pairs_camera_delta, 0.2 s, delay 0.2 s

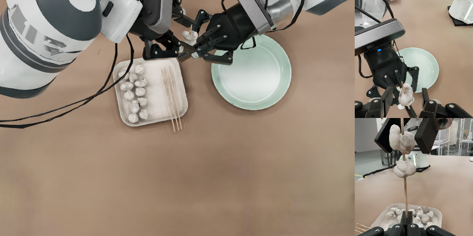R 14 -127 800, -87 49 8, -48 -87 14, 3. L 18 -148 699, 67 17 72, -6 98 -18, 44. Camera 858, 5 -19 -98

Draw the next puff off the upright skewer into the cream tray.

R: position x=+0 y=+0 z=+0 rotation rx=+0.0 ry=+0.0 rz=-0.1 grip=-2 | L: position x=+1 y=+1 z=+1 rotation rx=-0.2 ry=-0.3 rz=-0.1 grip=-1
